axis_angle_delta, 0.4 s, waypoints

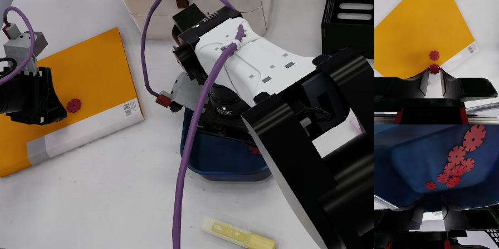R 317 -85 43, 2 8 -100, 98 -19 0, 41. L 355 303 64, 57 -16 -81, -21 -98 5, 30. Camera 4 -194 689, 43 31 -85, 14 -95 -27

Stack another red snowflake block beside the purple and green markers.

right position: -0.4 1.3 -1.1; rotation: 0.59 0.04 0.81 2.4; gripper: 4.0
left position: 0.6 -0.2 0.6; rotation: -0.16 -0.90 -0.41 2.5; gripper: 1.9
